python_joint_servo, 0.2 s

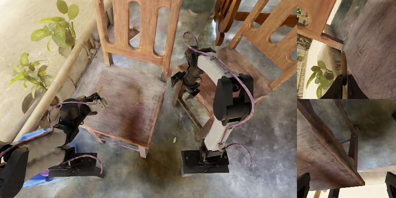R joints 9 104 80 -70 -17 54, 306 -211 621, -10 29 -95, -72 -68 -13, 89. L joints -18 61 6 36 2 61, 292 209 625, 89 -32 -33, -44 -37 -82, 5. Camera -134 -44 1367, 47 -1 -88, -2 -100 0
right.servo_j([0.152, 1.813, 1.396, -1.215, -0.305, 0.941])
right.gripper.move(0.089)
left.servo_j([-0.314, 1.065, 0.098, 0.626, 0.032, 1.059])
left.gripper.move(0.005)

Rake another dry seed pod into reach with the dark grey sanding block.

right.servo_j([0.055, 1.842, 1.428, -1.264, -0.249, 0.788])
left.servo_j([-0.198, 0.994, 0.073, 0.515, 0.055, 0.868])
left.gripper.move(0.000)
